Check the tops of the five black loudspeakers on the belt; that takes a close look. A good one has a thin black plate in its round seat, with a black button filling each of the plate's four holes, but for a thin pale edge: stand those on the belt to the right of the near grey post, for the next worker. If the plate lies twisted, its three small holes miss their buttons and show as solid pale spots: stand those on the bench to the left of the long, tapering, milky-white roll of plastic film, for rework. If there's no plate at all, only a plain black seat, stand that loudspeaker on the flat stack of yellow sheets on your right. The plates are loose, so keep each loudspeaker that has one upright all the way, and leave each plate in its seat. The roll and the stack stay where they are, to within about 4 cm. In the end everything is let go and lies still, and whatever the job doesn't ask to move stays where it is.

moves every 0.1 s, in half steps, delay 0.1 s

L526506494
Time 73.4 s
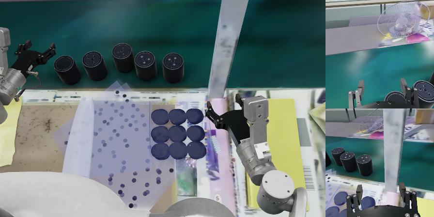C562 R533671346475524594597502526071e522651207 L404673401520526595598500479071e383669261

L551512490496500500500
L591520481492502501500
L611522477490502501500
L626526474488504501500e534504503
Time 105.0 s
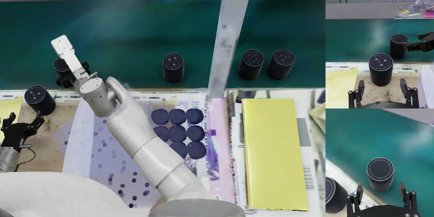C562 R420691388446550568579501562070e508664282 L395688350497535594600500503070e344642234

R504500504
hold
hold
hold
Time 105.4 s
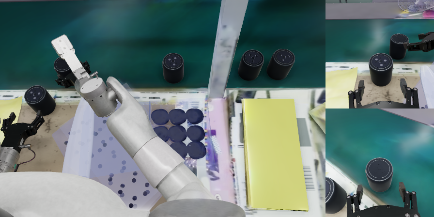C562 R421691389447550569579500561070e507664283 L395688350497535594600500503070e344642234

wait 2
R487512515
R474524532
R463526539
R461524541
R466520533e478472546
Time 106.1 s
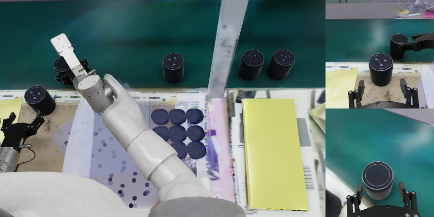C562 R417696395447550569579500561070e503661287 L395688350497535594600500503070e344642234

R472514526e487472543
R484508523
R485506519
R491504509500500498480
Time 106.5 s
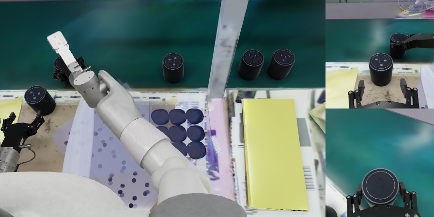C562 R412700400447550569579500561070e500657294 L395688350497535594600500503070e344642234

R494500502500500498480
R496498498500500500483
R496498498500500500483
R498500498500500500483e504496506
R498488498e511494509
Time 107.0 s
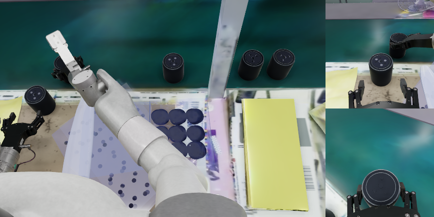C562 R411700401447550569579500561069e499656295 L395688350497535594600500503070e344642234

R498474500
R502448498
R504426494
R504448496
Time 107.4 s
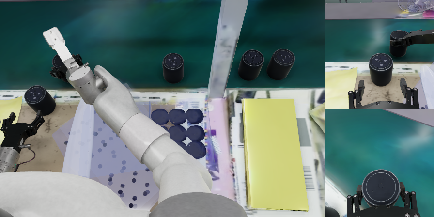C562 R412694400448551568579499561069e501656296 L395688350497535594600500503070e344642234

R500480500e513496507
Re509496507
R500492504
R500494504
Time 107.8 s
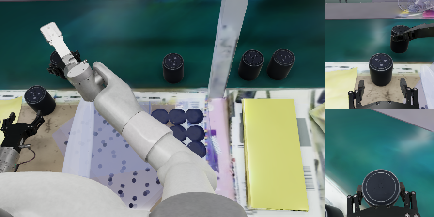C562 R412691399448551568579500561069e503656297 L395688350497535594600500503070e344642234

R498494502
R498496500
R498496500
R498496500
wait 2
